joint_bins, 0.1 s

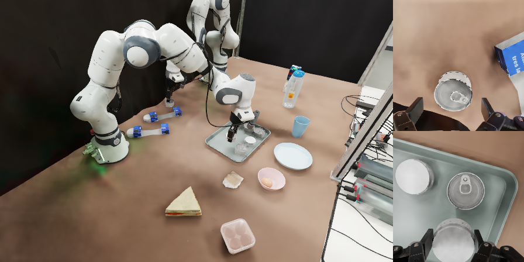R joints 28 31 13 -105 -6 133 34, 467 -107 71, -9 -1 -100, 15 -99 0, 63. L joints -80 17 -18 -138 -10 160 -119, -94 10 51, -16 -9 -98, 51 -86 -1, 87. Camera 807 -897 801, -46 62 -64, 81 59 0

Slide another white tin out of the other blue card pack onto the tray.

128 128 128 128 128 128 128 65 127 128 129 128 128 128 128 254
